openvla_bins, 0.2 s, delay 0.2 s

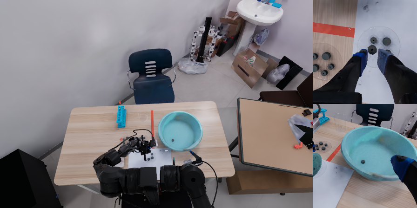R 149 292 1020, -31 -67 67, 93 -36 8, 94. L -45 311 1188, 41 43 80, 16 83 -53, 13. Camera 1238, -2 -56 -83

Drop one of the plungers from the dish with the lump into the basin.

128 128 128 128 128 128 255 162 107 135 132 123 94 0
